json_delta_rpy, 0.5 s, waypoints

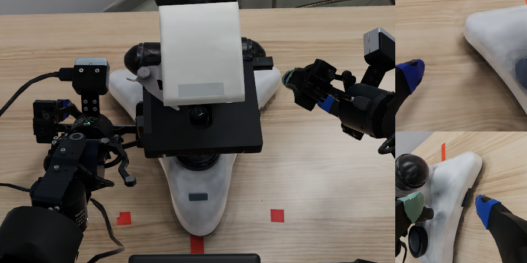R 426 -145 122, 68 48 -55, -2 -74 -67, 59. L 438 137 63, 80 -3 -60, -5 -100 -1, 99. Camera -70 9 818, 52 -1 -85, -2 -100 0

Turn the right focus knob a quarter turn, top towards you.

{"right": {"position": {"x": 26.9, "y": 15.3, "z": 13.2}, "rotation": {"roll": 19.5, "pitch": 22.9, "yaw": -19.8}, "grip": 0.66}, "left": {"position": {"x": -9.6, "y": -3.9, "z": -11.6}, "rotation": {"roll": -0.1, "pitch": 2.5, "yaw": -0.5}, "grip": 1.00}}
